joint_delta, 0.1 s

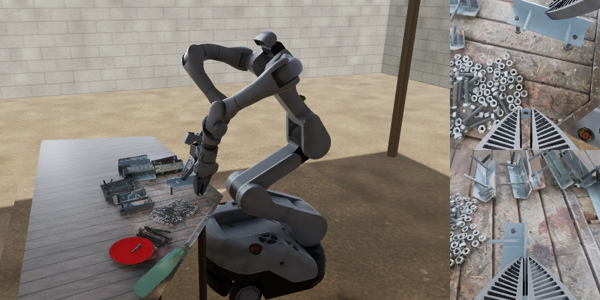R joints 55 3 -137 -126 163 50 -54, 434 43 67, 55 2 -84, 3 -100 0, 3. L joints -76 69 155 -122 -61 36 -20, 412 233 73, 11 -28 -95, -93 -38 0, 14. Base. Camera 841 1792 854, -31 -89 -34, -94 33 0

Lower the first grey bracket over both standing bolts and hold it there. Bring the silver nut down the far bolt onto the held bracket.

R492505495508498502502497 L500500500500500500500486
